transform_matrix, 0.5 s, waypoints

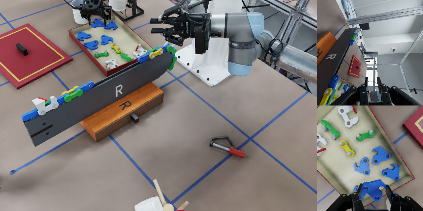R 300 -453 71, -11 -12 -99, 75 -66 0, 68. L 378 20 350, 62 -76 -18, 8 -17 98, 30. Camera 936 621 904, -47 -46 -75, -75 66 7
right matrix: 0.654 0.748 -0.115 0.300 0.737 -0.664 -0.125 -0.453 -0.169 -0.003 -0.986 0.071; gripper: 0.068
left matrix: 0.779 0.075 0.622 0.378 0.625 -0.171 -0.762 0.020 0.049 0.982 -0.180 0.350; gripper: 0.030

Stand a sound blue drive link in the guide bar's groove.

right matrix: 0.965 0.201 -0.168 0.384 0.212 -0.976 0.046 -0.261 -0.155 -0.080 -0.985 0.130; gripper: 0.028
left matrix: 0.780 0.076 0.622 0.378 0.624 -0.170 -0.762 0.020 0.048 0.982 -0.180 0.350
